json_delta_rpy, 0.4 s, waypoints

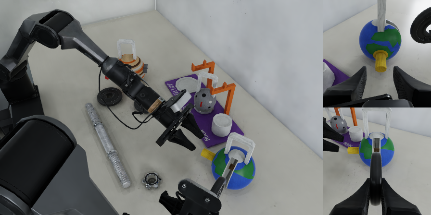R 330 -365 114, 76 42 -49, 48 -88 -1, 15. L 406 -186 82, 43 -78 -45, -88 -48 -1, 43. Camera 126 -558 669, 31 64 -71, 89 -45 -1

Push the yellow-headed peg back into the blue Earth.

{"right": {"position": {"x": 0.0, "y": -0.1, "z": -0.1}, "grip": 0.00}, "left": {"position": {"x": -2.9, "y": -3.7, "z": 4.9}, "rotation": {"roll": -0.6, "pitch": 0.4, "yaw": -0.3}, "grip": 0.44}}
